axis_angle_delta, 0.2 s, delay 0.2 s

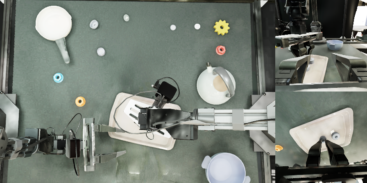R 6 -33 33, 0 0 -100, -51 -86 0, 7. L -54 40 95, 1 -100 8, -100 -1 0, 51. Camera 7 17 856, 11 -3 -99, 0 -100 3

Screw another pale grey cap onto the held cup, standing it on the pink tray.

right position: 0.0 0.1 0.6; rotation: -0.96 -0.09 0.27 0.2; gripper: 0.0
left position: 0.0 0.0 0.0; rotation: -1.00 -0.08 0.03 0.1; gripper: 5.1
